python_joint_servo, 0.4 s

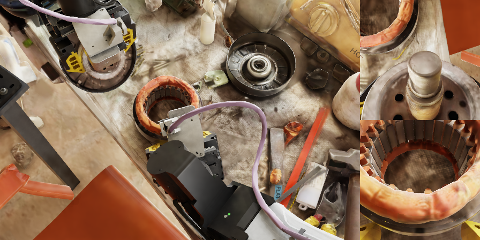R joints 87 140 101 -4 27 22, 103 95 31, 49 64 -60, 80 -60 1, 61. L joints -54 83 64 -62 17 57, 123 264 131, -14 -30 -94, -92 39 1, 69. Camera -105 -70 693, 34 26 -90, 59 -81 -1
right.servo_j([1.524, 2.448, 1.770, -0.062, 0.473, 0.386])
right.gripper.move(0.061)
left.servo_j([-0.948, 1.441, 1.121, -1.086, 0.290, 0.991])
left.gripper.move(0.069)

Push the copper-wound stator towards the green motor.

right.servo_j([1.491, 2.688, 2.250, -0.360, 0.588, 0.505])
right.gripper.move(0.060)
left.gripper.move(0.028)
